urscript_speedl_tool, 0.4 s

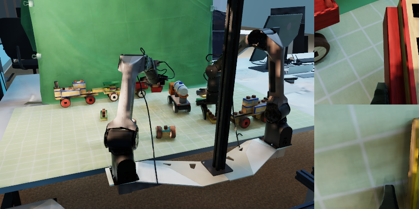R 253 486 1104, 0 100 0, 99 0 14, 51. L 1 392 1302, 23 65 72, 97 -10 -21, 52. Camera 499, 0 36 93, 100 0 0

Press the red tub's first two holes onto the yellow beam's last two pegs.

speedl(in_tool([-0.001, -0.001, 0.000, 0.00, 0.00, 0.00]), a=5) # right
rq_move(123) # right
speedl(in_tool([0.043, 0.060, -0.091, -0.04, 0.16, -0.27]), a=5) # left
rq_move(152) # left
